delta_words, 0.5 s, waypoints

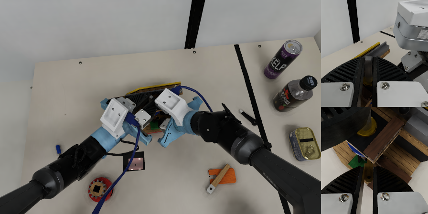R 14 638 228, -42 83 36, 64 -1 77, 12. L -30 560 254, 63 24 74, 76 0 -65, 12. Camera 710, 0 92 39, 100 0 0

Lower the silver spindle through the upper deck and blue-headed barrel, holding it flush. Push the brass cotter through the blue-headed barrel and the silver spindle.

R left 10 down 1 away 8 tipaway 0 close 12 L right 0 tipaway 0 close 12
